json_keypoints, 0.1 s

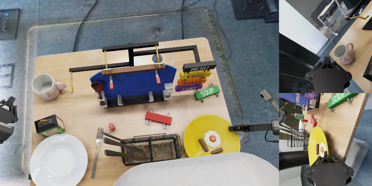R 238 -329 40, 16 87 -46, 23 -49 -84, 4. L 402 422 203, 92 -34 -18, -36 -62 -70, 0. Camera 96 43 912, 36 -5 -93, -13 -99 0
{"right": {"points": [218.6, -433.8, 95.4, 235.6, -323.3, 50.2, 241.0, -334.9, 30.1]}, "left": {"points": [290.7, 462.6, 224.0, 398.1, 416.1, 195.7, 405.2, 428.4, 209.7]}}

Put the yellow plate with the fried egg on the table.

{"right": {"points": [217.8, -433.9, 89.0, 235.0, -324.5, 41.7, 239.5, -334.3, 24.9]}, "left": {"points": [290.7, 462.5, 224.0, 398.1, 416.0, 195.7, 405.3, 428.4, 209.7]}}
